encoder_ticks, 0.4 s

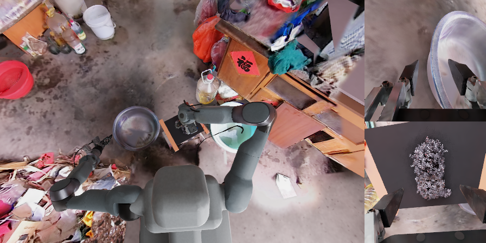R joints 54 69 -100 107 -15 26 -45, 432 -39 388, 15 5 -99, -38 93 -1, 84. L joints 41 -16 46 -66 -116 -4 25, 444 542 152, 74 -19 -65, 20 -86 47, 45. Camera 58 -11 1569, 31 -1 -95, -6 -100 -1
2666,2835,913,3266,1880,2348,1531,84,2518,1871,2575,1299,734,1998,2328,45

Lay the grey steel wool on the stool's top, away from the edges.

2694,2821,933,3273,1907,2371,1512,85,2518,1871,2575,1299,733,1998,2328,45
